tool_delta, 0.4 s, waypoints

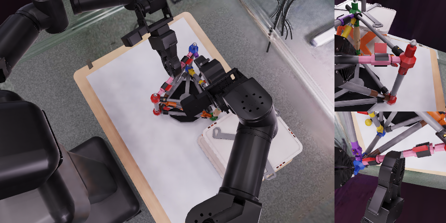R 100 799 367, -26 67 69, -50 -71 50, 0. L 25 875 359, 33 66 -68, -57 71 41, 14. Camera 1102, 0 97 25, 100 0 0

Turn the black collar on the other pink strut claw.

R500486509498502492500 L500500500499499499486
